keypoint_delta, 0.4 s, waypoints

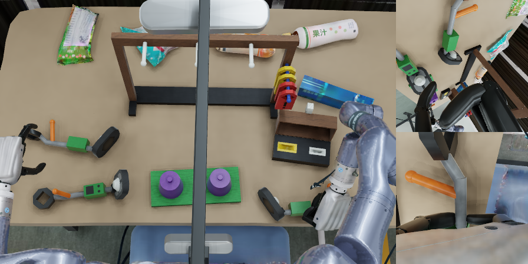R 299 1250 290, -14 95 27, 6 28 -96, 11, tips -9 97 122, -23 102 146, -27 73 96, -43 81 86, -57 79 69. L -383 1102 408, 64 59 49, -14 -54 83, 83, tips 27 69 141, 42 140 148, 37 72 86, 53 78 76, 67 77 62. Camera 1278, 0 93 38, 100 0 0

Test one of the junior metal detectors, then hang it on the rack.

R492462504499503489498497511t500500500i500500500m500500500 L500500500500498503501503496t500501499i500499500
